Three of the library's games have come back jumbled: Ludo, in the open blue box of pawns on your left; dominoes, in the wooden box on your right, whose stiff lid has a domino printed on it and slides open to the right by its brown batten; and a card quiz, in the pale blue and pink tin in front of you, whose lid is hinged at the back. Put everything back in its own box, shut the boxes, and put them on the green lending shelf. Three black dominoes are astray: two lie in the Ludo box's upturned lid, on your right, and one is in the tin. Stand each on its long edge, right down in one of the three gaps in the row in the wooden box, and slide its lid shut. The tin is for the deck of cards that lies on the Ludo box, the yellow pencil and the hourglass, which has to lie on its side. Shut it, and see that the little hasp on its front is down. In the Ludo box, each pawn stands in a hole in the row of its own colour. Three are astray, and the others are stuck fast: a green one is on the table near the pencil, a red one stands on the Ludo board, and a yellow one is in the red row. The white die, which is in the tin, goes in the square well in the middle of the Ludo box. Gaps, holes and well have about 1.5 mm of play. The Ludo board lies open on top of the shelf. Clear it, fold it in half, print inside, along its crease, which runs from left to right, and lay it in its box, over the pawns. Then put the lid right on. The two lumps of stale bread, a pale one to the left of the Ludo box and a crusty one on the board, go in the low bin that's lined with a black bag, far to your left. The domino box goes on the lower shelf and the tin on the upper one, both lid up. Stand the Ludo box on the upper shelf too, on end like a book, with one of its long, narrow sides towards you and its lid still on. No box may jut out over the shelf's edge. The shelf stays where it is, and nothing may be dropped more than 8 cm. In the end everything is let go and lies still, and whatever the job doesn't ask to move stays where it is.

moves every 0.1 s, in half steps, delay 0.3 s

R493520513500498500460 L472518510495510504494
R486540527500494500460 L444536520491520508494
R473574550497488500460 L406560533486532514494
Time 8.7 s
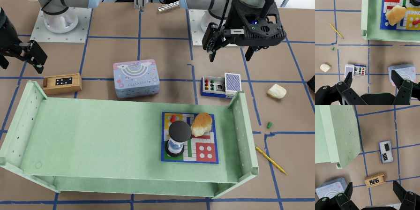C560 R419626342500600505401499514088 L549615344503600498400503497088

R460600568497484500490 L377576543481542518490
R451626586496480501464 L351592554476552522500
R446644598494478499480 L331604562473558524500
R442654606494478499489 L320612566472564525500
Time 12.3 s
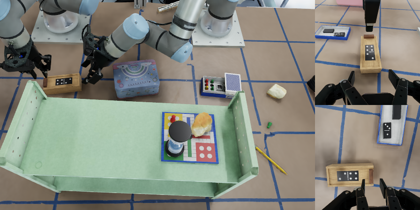C560 R398685379500600500401500484036 L434689385430571489484500599078

R500526503 L454548491
R500514503 L469534494
R500508503500500500464 L482520497500498500460
R498504501502500499464 L492510499500498500460
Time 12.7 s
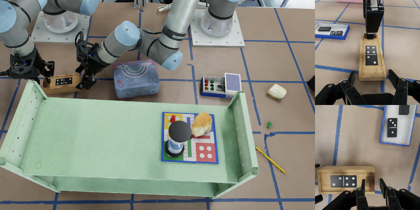C560 R398693379500600500402500482036 L426696383430571488483500599078

R500502500502500499464 L496506501500498500460
L497502500
R500500500500500500480 L500502500500500500460
R500498500500500500488 L500500500500500500460
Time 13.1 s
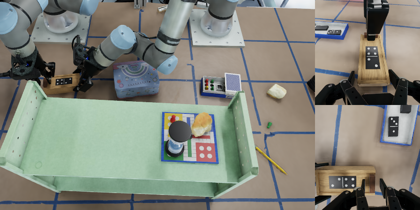C560 R398694379500600500402500482029 L423699383430571487482500598074

R500498500500500500488 L500500500500500500460
R500498500500500500488 L500500500500500500460
hold
hold
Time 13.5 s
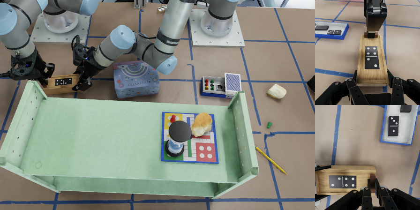C560 R398694379500600500402500482013 L423700383430571487482500598064

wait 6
R479500496
R457500491
R430500487
R412500484
R402500481
R397500481
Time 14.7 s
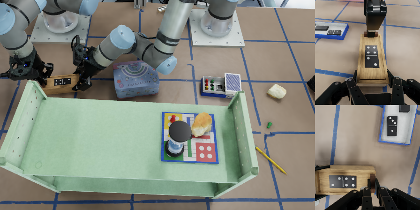C560 R396694379501600500402501482013 L423700383430571487482500598064

R393498479
R393498479
R398498479
R404498480
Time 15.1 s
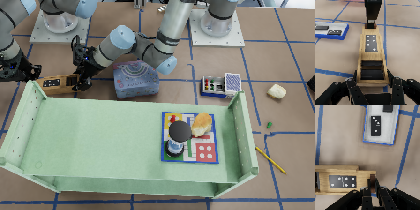C560 R385694377501600501402501482013 L423700383430571487482500598064

R429500485
R453500489
R472500494498500501522 L501500502500500500517
R485500494498500501522 L501500502500500500517
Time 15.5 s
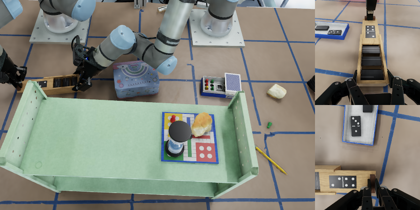C560 R373694375501600501402501482013 L423700382430571487482500598064

R492498496498500501522 L501500502500500500517
R495498497498500501522 L501500502502500499517
R496500498501500502511 L501500502502500499517
hold
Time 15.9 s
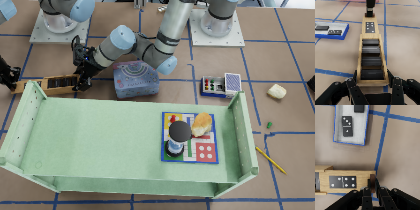C560 R369694374501600500402501482018 L423700383430571487482500598064

hold
L499496498
L499496498
hold
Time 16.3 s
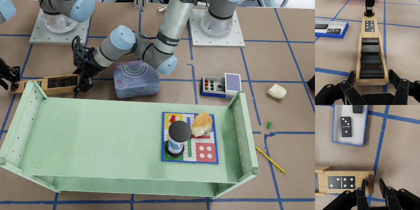C560 R368694373500600500402500482035 L424700383431571488482500598080

hold
hold
hold
hold
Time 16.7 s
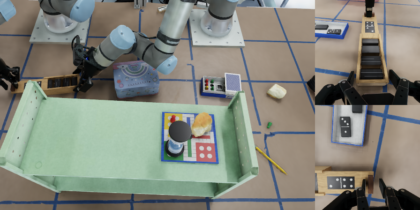C560 R368694373500600501402500482034 L423700383431571487482500598080

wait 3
R500474500 L519482505
R500448500 L540462509
R514446479497468500524 L554430510513484500460
R530454458497436500524 L561404512526470500460
R546472437497404500524 L549386509547440498460
R557488421500380500524 L535374508566416498490
R565500412500368500509 L522372508580398497460
R568506406500360500500 L512372508588386498471
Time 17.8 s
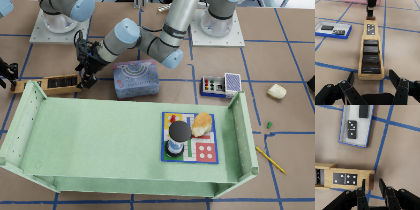C560 R370689371500600500404500472042 L429692384431571487477496597076

R570510405500358500500 L502388519593380497485
R571510404500356500500 L498406530596378497486
R567510407500362500500 L489444550593382497492
R565510412498368501500 L483478568590384497500
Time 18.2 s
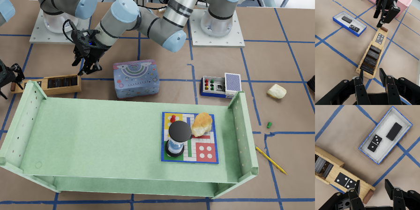C560 R377688361501600500432501427058 L432677384438577484442469575038

R555508425498388501500 L483502571576402495500
R545508438498406501500 L483516568564418497500
R532506456500436500500 L488514548542444497500
R519504472500460500500 L492510532527466499500
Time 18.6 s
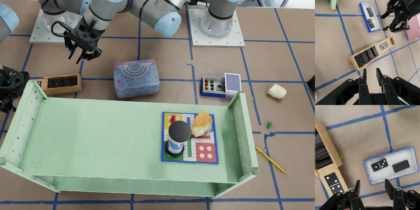C560 R386689350501600500483500401058 L431669389446583487416450522027

R510502484500478500500 L495508517514482499500
R504500492500490500500 L498506510507492499500
R502500496 L499504506
L500504503
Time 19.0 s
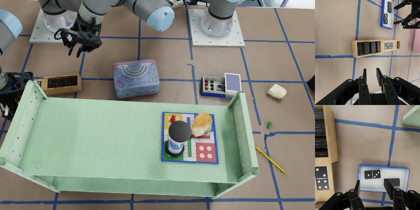C560 R390690345500600500514500401058 L429670395450586490415449488027

L500504503
L500504500
hold
hold
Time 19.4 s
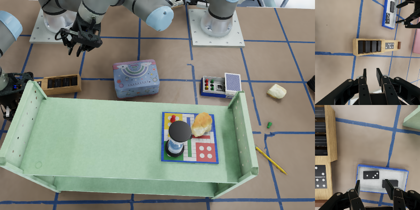C560 R390690344500600500517500401058 L429671396451586491415450485027

hold
hold
hold
R500520500
